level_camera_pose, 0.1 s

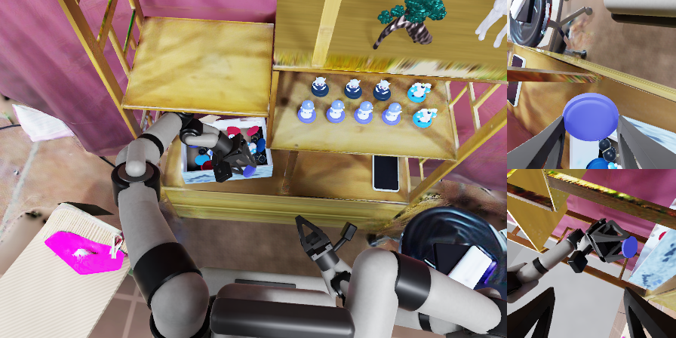R 132 971 284, -57 -31 76, 4 92 40, 58. L -6 994 446, 65 70 -30, -76 61 -21, 43. Camera 1135, 1 91 41, 100 -1 0
R533743321443469576504592540058 L498749361565570470424561479043

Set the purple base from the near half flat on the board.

R533743321443469576504592540057 L502745356573560469432567470038
